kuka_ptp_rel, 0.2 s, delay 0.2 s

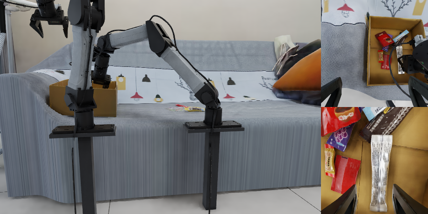R joints 59 136 125 -56 10 50, 316 229 97, 36 25 -90, 16 -97 -20, 50. L joints 49 77 105 -88 28 38, 231 373 348, 64 2 -77, 5 -100 2, 90. Camera -790 80 226, 97 -14 -18, -14 -99 0

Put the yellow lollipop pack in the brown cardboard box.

R: PTP_REL {A1 -1.57, A2 -5.76, A3 -2.24, A4 -3.36, A5 -0.99, A6 -2.95}
R: GRIP(50.4)
L: GRIP(90.1)
